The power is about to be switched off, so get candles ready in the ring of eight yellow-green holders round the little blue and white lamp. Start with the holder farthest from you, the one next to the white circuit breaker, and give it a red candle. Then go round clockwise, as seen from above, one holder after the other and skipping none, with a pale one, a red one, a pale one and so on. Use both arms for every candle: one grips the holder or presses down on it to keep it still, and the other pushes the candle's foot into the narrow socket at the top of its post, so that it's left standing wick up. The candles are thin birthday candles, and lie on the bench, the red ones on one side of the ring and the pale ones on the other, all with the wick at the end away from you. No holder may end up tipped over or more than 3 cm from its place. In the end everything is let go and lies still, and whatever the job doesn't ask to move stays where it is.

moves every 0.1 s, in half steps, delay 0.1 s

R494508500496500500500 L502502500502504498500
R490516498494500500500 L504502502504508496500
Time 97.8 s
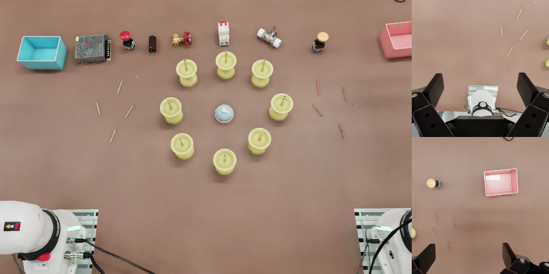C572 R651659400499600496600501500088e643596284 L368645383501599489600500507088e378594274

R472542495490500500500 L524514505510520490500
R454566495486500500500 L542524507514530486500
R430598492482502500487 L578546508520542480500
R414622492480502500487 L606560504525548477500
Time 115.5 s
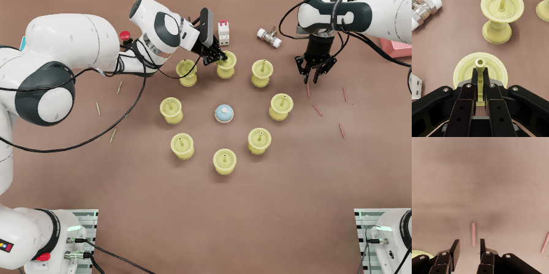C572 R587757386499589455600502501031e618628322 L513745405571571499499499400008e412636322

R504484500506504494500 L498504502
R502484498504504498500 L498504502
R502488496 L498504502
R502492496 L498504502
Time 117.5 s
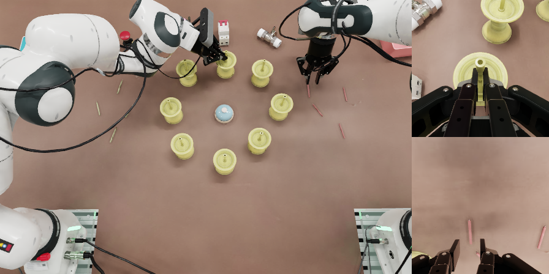C572 R588756385501591458600499499031e617625320 L513745405571571499499499400008e412636322

R494534480 L498504502
R494530484 L498504502
R494526486 L498504502
R494524490 L498504502
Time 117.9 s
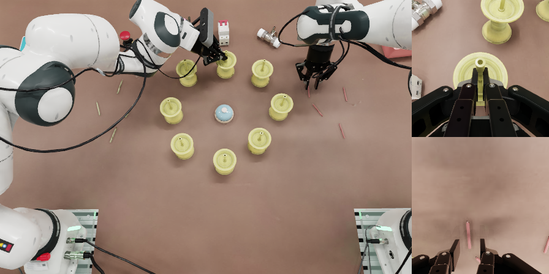C572 R588761382501591457600499499031e616626320 L513745405571571499499499400008e412636322

R492524492 L498504502
R492520494 L498504502
R492516494 L498504502
R494514494 L498504502
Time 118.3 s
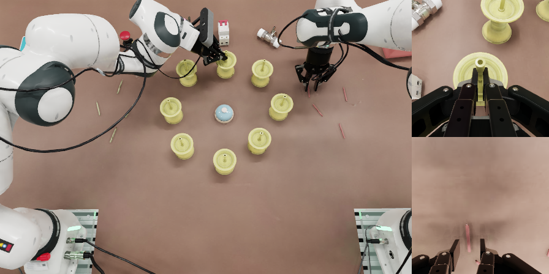C572 R588763381501591457600499499031e616627321 L513745405571571499499499400008e412636322

R494512496 L498504502
R494512496 L498504502
R494512496 L498504502
R494512496 L498504502
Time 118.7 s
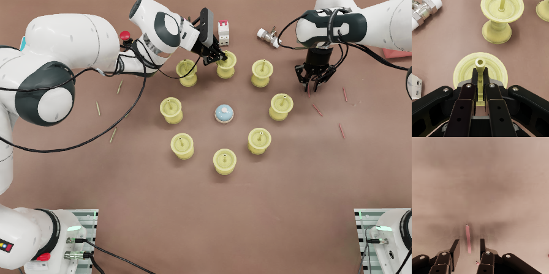C572 R588764381500590457600499498031e616627321 L513745405571571499499499400008e412636322

R496510496 L498504502
R498506498 L498504502
R500504500 L498504502
R500504500 L498504502
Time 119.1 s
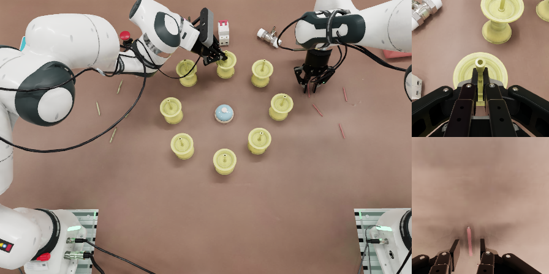C572 R588765381500590457600500499031e616628321 L513745405571571499499499400008e412636322

R500506500 L498504502
R500506500 L498504502
R500506500 L498504502
R500506500 L498504502
R500506500 L498504502
R500506500 L498504502
R500506500 L498504502
R500506500 L498504502
R500506500 L498504502
R500506500 L498504502
R500506500 L498504502
R500506500 L498504502
R500506500 L498504502
R500506500 L498504502
R500504500 L498504502
R500502500 L498504502
R500502500502500500469 L498504502
R500502500502500500469 L498504502
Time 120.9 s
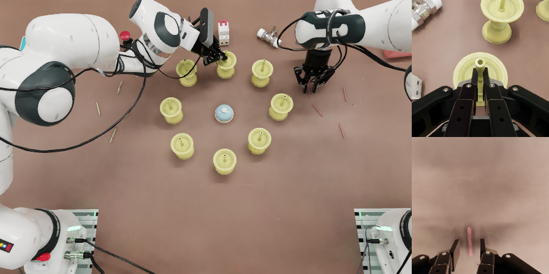C572 R587765381500590457600500499031e616628321 L513745405571571499499499400008e412636322

R500502500502500500469 L498504502
R502496496500500498484 L498504502
R504490494 L498504502
R504490494 L498504502
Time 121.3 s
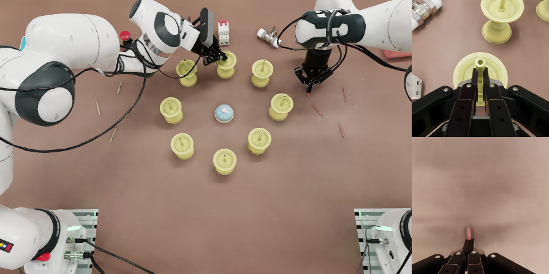C572 R587765381499591458600500499003e616627321 L513745405571571499499499400008e412636322

R504490494 L498504502
R504490494 L498504502
R504490494 L498504502
R504490494 L498504502
R504490494 L498504502
R502480492 L498504502
R500470488 L498504502
R494438482502498500497 L498504502
R489410478504496502497 L498504502
R469374477512488516497 L498504502
R453352477519480528496 L498504502
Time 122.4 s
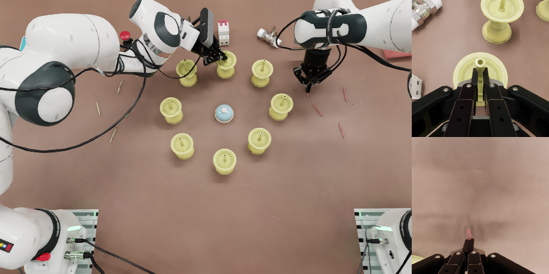C572 R585762380499591458600501500003e616626320 L513745405571571499499499400008e412636322

R434350482529472543497 L498504502
R422362490535468553497 L498504502
R418384500539464557497 L498504502
R418404508539464557497 L498504502
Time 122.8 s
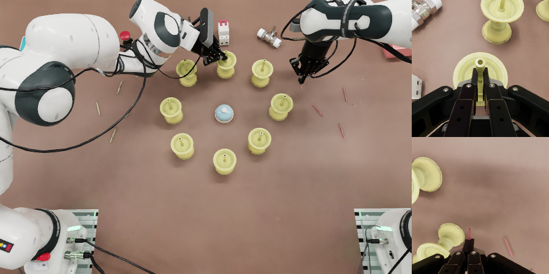C572 R573741379485594470596521517003e620612307 L513745405571571499499499400008e412636322

R418424520541462559497 L498504502
R415436528541462559497 L498504502
R415446538541462559497 L498504502
R413450542541462557497 L498504502
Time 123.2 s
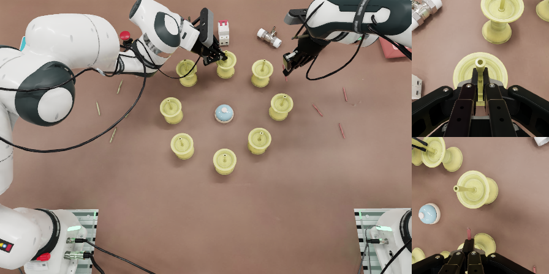C572 R558731381460590483580543541003e624606300 L513745405571571499499499400008e412636322

R411454548543462557497 L498504502
R407458554543462559497 L498504502
R403468562543462559497 L498504502
R400476572543462561497 L498504502
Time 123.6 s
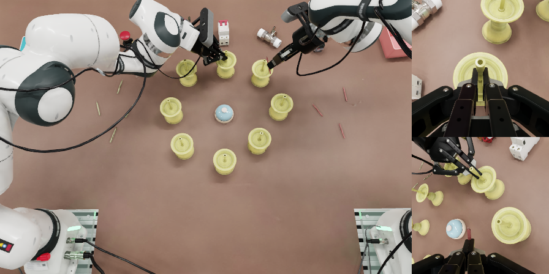C572 R545725384438578490555552566003e626606302 L513745405571571499499499400008e412636322

R396484584541462561497 L498504502
R394486588539462563497 L498504502
R402488588535464561497 L498504502
R412490588533468557497 L498504502
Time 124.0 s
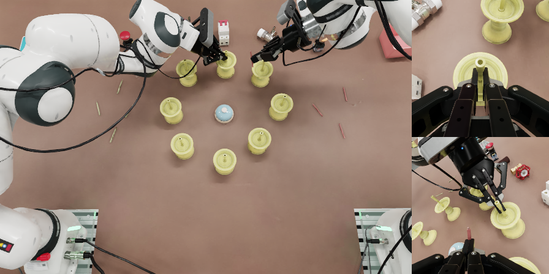C572 R534724389423563490529548583003e626612310 L513745405571571499499499400008e412636322

R428492584525476549497 L498504502
R438490583519484540497 L498504502
R456488573511492528497 L498504502
R469484563508496520497 L498504502
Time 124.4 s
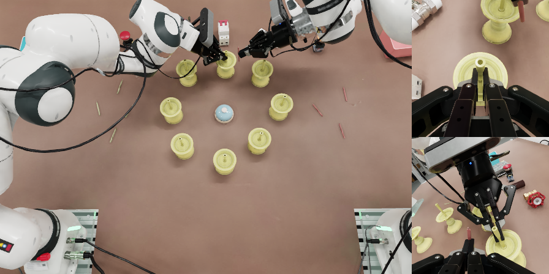C572 R523729397413547484505540591003e626625323 L513745405571571499499499400008e412636322

R481476550506498516497 L498504502
R487472538504500512497 L498504502
R491470530504500510497 L498504502
R493470524504498510497 L498504502
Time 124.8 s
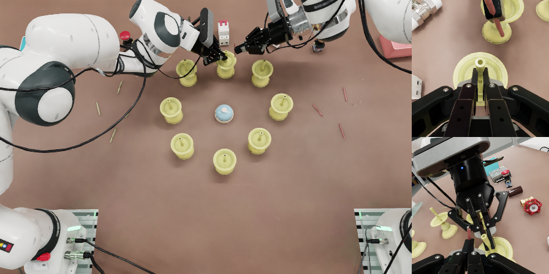C572 R521730401411544485503539592003e625631326 L513745405571571499499499400008e412636322

R493472524504498510497 L498504502
R495474524504498510497 L498504502
R497478522502500508497 L498504502
R500488516500500506497 L498504502
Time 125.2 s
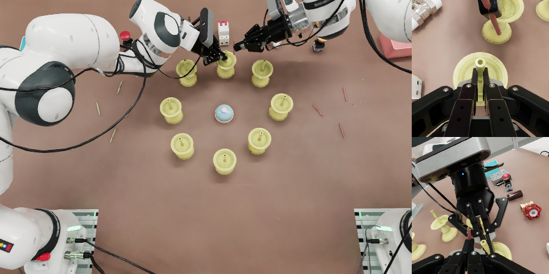C572 R520727403410542485502538593003e625631327 L513745405571571499499499400008e412636322

R500496508 L498504502
L498504502
R498504498 L498504502
R498502496 L498504502
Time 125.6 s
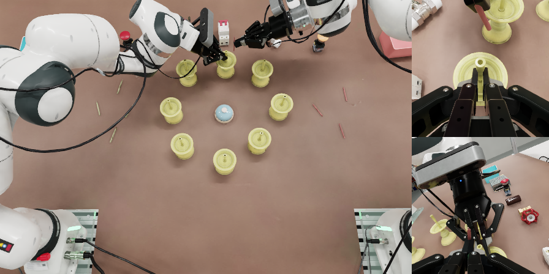C572 R520726405409539485501538592003e627632328 L513745405571571499499499400008e412636322

R500500496 L498504502
L498504502
L498504502
L498504502
L498504502
L498504502
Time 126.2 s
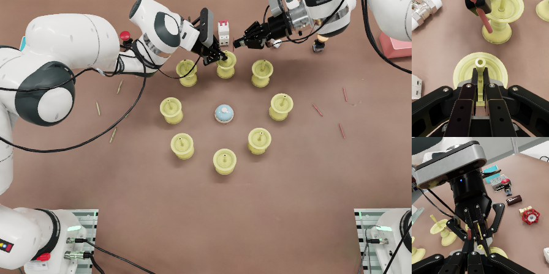C572 R519726405409539485501538592003e626633328 L513745405571571499499499400008e412636322

L498504502
R488502504500502502497 L498504502
R472504507500504506497 L498504502
R464506511500504506497 L498504502
R458512515500504504497 L498504502
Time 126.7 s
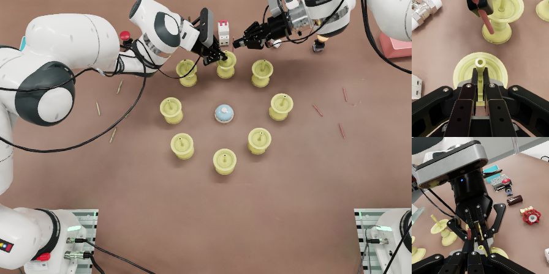C572 R519726404409539484500538592003e626633328 L513745405571571499499499400008e412636322

R464514517 L498504502
R472514517 L498504502
R482512516 L498504502
R488508516 L498504502
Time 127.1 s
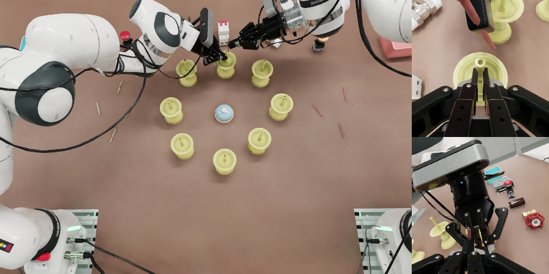C572 R515726404409538484499538593003e625635329 L513745405571571499499499400008e412636322

R490506512 L498504502
R492502508 L498504502
R494500504 L498504502
R496498502 L498504502
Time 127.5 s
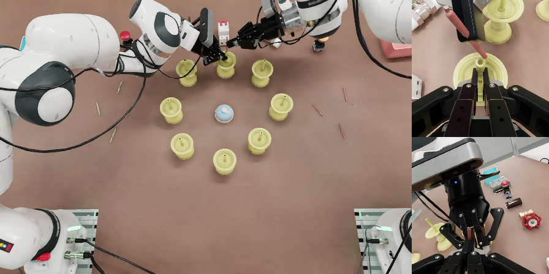C572 R514728406409538485501538593003e624636330 L513745405571571499499499400008e412636322

L498504502
L498504502
L498504502
L498504502
L498504502
R502504498 L498504502
R502506498 L498504502
R502510498 L498504502
R502512498 L498504502
R502512498 L498504502
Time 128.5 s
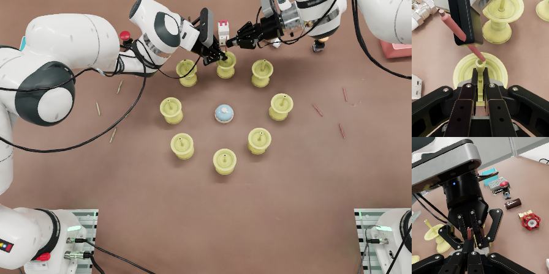C572 R513728406408537486502538592003e624637330 L513745405571571499499499400008e412636322

R502512498 L498504502
R502512500 L498504502
R502510500 L498504502
R502508502 L498504502
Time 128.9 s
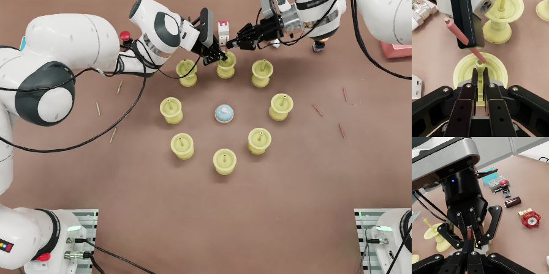C572 R514729406408538486502539592003e624637330 L513745405571571499499499400008e412636322

R502508504 L498504502
R504508504 L498504502
R504508506 L498504502
R504508506 L498504502
R504510506 L498504502
R502508504 L498504502
R502508504 L498504502
